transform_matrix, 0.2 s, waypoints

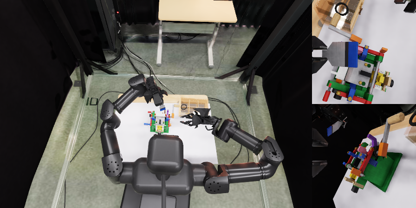R 368 -137 242, 20 85 -49, -90 -5 -44, 22. L 497 10 228, -14 -31 -94, -28 92 -27, 12. Camera -88 36 1337, 46 1 -89, 3 -100 1
right matrix: 0.400 -0.896 0.195 0.368 -0.527 -0.050 0.849 -0.137 -0.750 -0.442 -0.492 0.242; gripper: 0.022
left matrix: -0.950 -0.277 -0.143 0.497 -0.222 0.923 -0.314 0.010 0.219 -0.266 -0.939 0.228; gripper: 0.012

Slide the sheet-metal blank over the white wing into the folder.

right matrix: 0.400 -0.896 0.195 0.368 -0.527 -0.050 0.848 -0.137 -0.750 -0.442 -0.492 0.242; gripper: 0.023
left matrix: -0.983 -0.180 -0.030 0.506 -0.171 0.965 -0.197 -0.002 0.064 -0.188 -0.980 0.183; gripper: 0.000
